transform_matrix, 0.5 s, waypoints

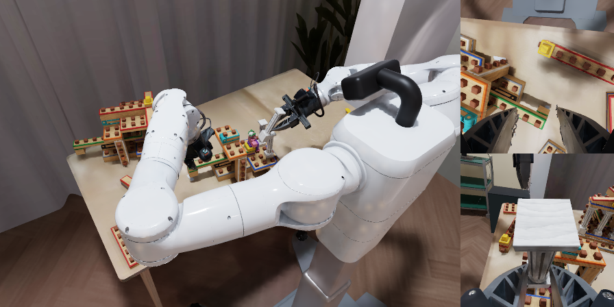R 380 -59 217, 18 89 -41, 98 -13 14, 20. L 382 215 222, 12 -27 -96, -10 95 -28, 41. Camera -238 542 957, 57 -40 -71, -58 -82 0
right matrix: -0.071 0.982 0.176 0.380 0.430 -0.129 0.893 -0.059 0.900 0.139 -0.414 0.217; gripper: 0.020
left matrix: -0.988 -0.098 0.120 0.382 -0.127 0.954 -0.271 0.215 -0.088 -0.283 -0.955 0.222; gripper: 0.041

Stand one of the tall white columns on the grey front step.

right matrix: 0.128 0.979 0.159 0.345 0.657 -0.203 0.726 -0.079 0.743 0.011 -0.669 0.138; gripper: 0.000
left matrix: -0.950 0.216 0.226 0.349 0.197 0.975 -0.102 0.265 -0.242 -0.053 -0.969 0.143; gripper: 0.042
